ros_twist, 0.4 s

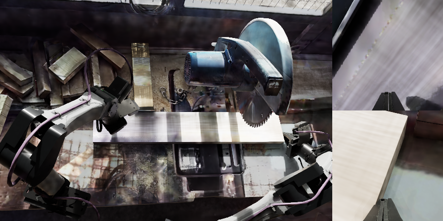R 475 -484 23, 62 51 -59, 63 -78 -1, 0. L 281 150 59, 11 -8 -99, -57 -82 1, 0. Camera -10 -6 968, 41 0 -91, 30 -95 13

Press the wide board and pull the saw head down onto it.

right_twist: {linear: {x: -0.035, y: -0.021, z: 0.108}, angular: {x: 0.01, y: 0.02, z: -0.05}}
right_gripper: {position: 0.000}
left_twist: {linear: {x: 0.000, y: 0.000, z: 0.000}, angular: {x: 0.00, y: 0.00, z: 0.00}}
left_gripper: {position: 0.000}
